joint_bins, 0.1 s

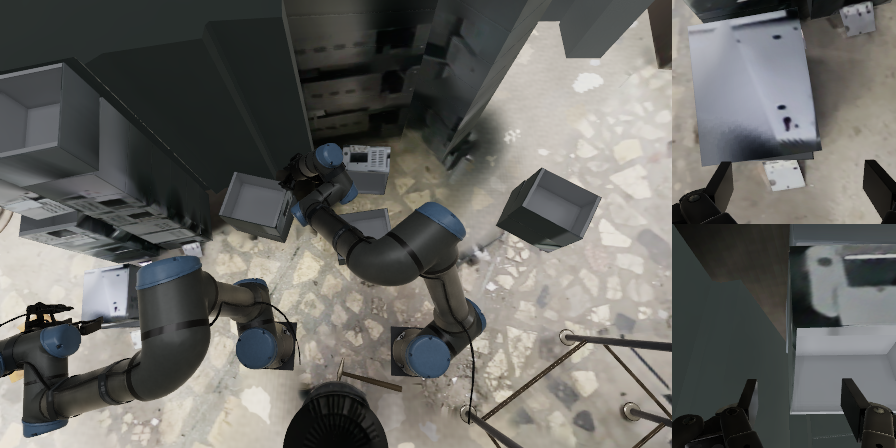R joints -49 -126 -93 -18 113 149, 602 239 282, 12 63 -77, -98 20 1, 58. L joints 18 -94 -106 -69 70 103, 60 794 365, 32 10 -94, 8 -99 -8, 87. Camera 76 -26 1376, 30 5 -95, 4 -100 -4

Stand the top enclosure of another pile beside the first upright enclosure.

130 119 134 131 127 129 169 128 128 128 128 128 128 255
